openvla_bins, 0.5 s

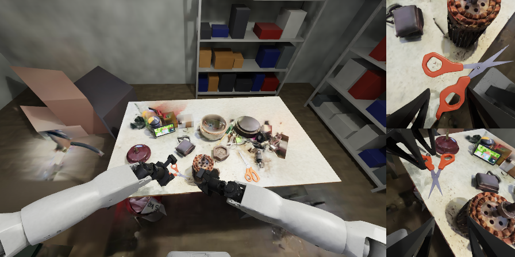R 30 257 760, -65 0 76, 52 -73 44, 50. L -123 238 779, 38 30 88, 66 58 -48, 55. Base. Camera 925, 1 -65 -76

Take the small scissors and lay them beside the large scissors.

106 122 117 137 115 119 144 129 130 128 128 128 129 43 128 128 128
